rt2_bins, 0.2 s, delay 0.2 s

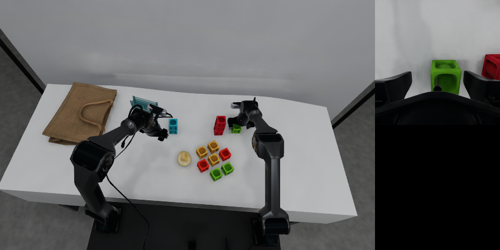R 509 -247 35, 8 1 -100, -9 100 0, 87. L 359 164 175, 24 -9 -97, 36 93 0, 66. Camera -121 2 1101, 50 2 -86, 7 -100 2

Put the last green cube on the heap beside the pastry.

0 128 128 128 128 130 129 84 128 128 128 128 128 128 83
